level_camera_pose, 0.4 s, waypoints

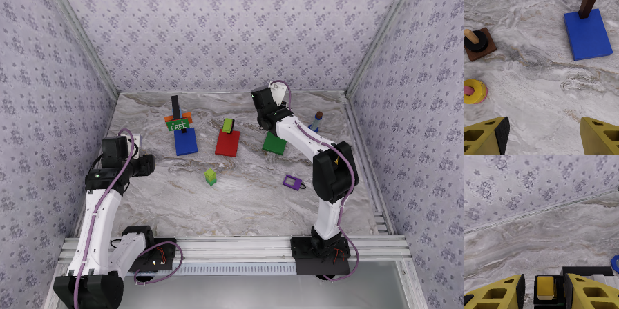R 163 755 671, 30 50 81, 94 0 -35, 28. L -315 757 418, -2 77 64, 100 0 3, 53. Camera 957, -1 86 50, 100 1 0
R541689418530550581594500465028 L421689355498577564600500503053

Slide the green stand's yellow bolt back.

R538690416530552580594497467012 L421689355498577564600500503054
